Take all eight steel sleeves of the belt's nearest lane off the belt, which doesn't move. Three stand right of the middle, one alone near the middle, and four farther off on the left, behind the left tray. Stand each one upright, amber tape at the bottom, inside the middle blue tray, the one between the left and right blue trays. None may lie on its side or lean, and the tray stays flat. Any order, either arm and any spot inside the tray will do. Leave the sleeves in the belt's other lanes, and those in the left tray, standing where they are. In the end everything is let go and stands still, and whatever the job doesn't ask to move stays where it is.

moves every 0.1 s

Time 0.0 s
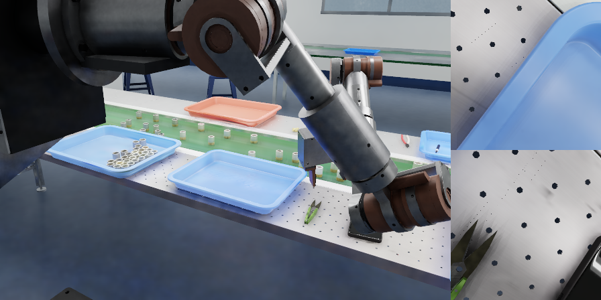C522 R565604460512596524598484514072e561578380 L372600576514595527597481514072e363583500

R501498503500501500500 L502500502500501500500
R503497505500503500500 L505498506501503501500
R510495517501508502500 L512498517503509503500
R516493528501513504500 L520498527504514504500e484500525
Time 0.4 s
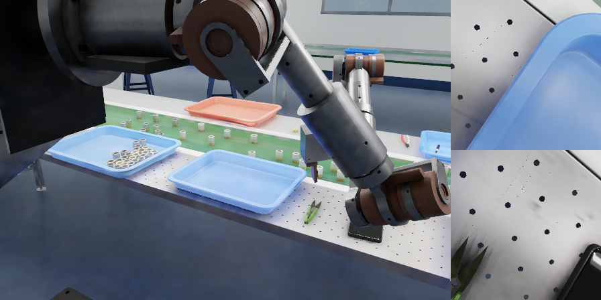C522 R568603465512597523599486506072e560577386 L375600581514595528599484505072e361582504

R521494539501517505500 L526498536506518505500e480497533
R525497546502520505500 L529498544507522506500
R526499548503521505500 L531501545507522506500
R526501548503521505500 L531504545508521505500
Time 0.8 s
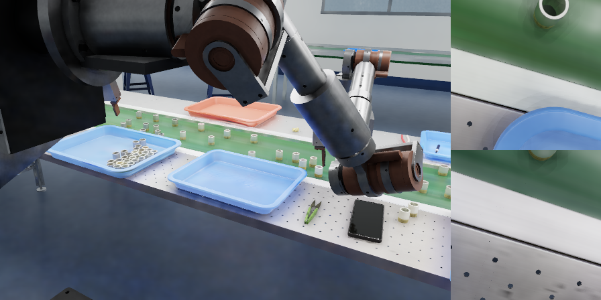C522 R579603485511597522597494475072e557572403 L387602600516593533596493473072e354580517

R521505541503517504500 L527509537508518504500
R517508534503514504500 L522513531507515503500
R510507520501509502500 L513510518503509502500
R504503509500504501500 L506504508501504501500
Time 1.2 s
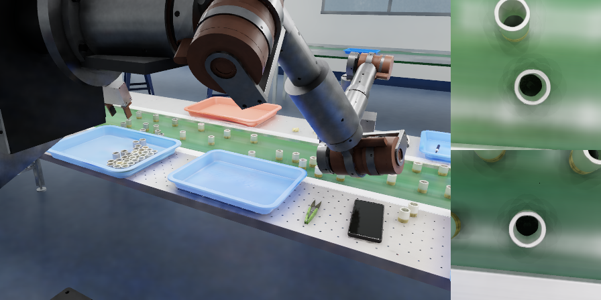C522 R585606497511597523591499459072e554568414 L395607611518591536590500456072e351577523

R502501503 L504501504
R500500501 L502499501
L502498501
L502498501
L502498500
L502497501
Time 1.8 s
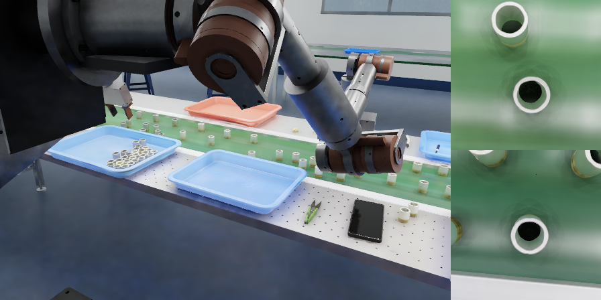C522 R585606497511597523591500458072e553568415 L395607611519591537589500455072e351577523

L501498501
hold
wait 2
R501500500500500500494 L500500500500500500494
R501500499500500500494 L501500499500500500494
